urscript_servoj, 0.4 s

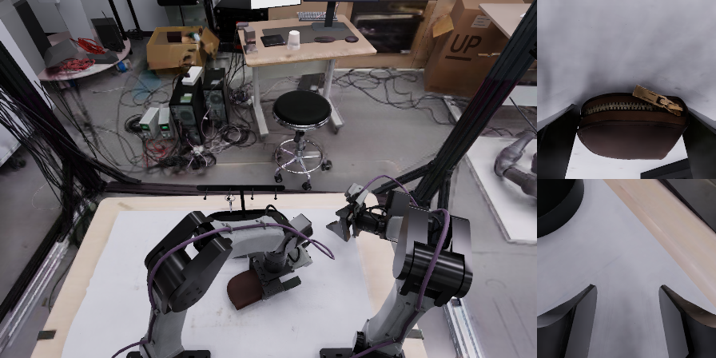R joints -20 105 46 7 -65 -49, 377 -216 56, 55 76 -34, 80 -59 -2, 55. L joints -50 114 72 -53 -2 17, 202 15 13, -3 8 -100, -92 -40 0, 86. Camera -92 -13 809, 65 0 -76, -1 -100 -1
servoj([-0.3522, 1.8354, 0.7956, 0.1173, -1.1347, -0.8502]) # right
rq_move(94) # right
servoj([-0.8718, 1.9847, 1.2510, -0.9191, -0.0282, 0.2881]) # left
rq_move(2) # left

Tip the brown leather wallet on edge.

rq_move(91) # right
servoj([-0.8718, 1.9836, 1.2510, -0.9198, -0.0244, 0.2881]) # left
rq_move(120) # left
